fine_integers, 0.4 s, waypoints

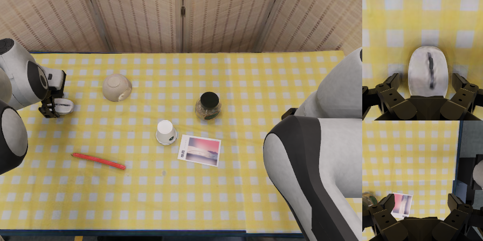R 325 -249 294, -3 -1 -100, -100 -1 3, 85. L 584 456 14, 0 -1 -100, -100 -5 0, 85. Camera 161 -15 851, 40 1 -92, 2 -100 0
32512,-24900,29440,22135,-21903,-286,8493,58422,45560,1408,22689,-21664,44,8483

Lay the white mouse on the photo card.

32508,-24901,29436,22134,-21902,-288,8494,58422,45560,1408,22627,-21767,-56,4200
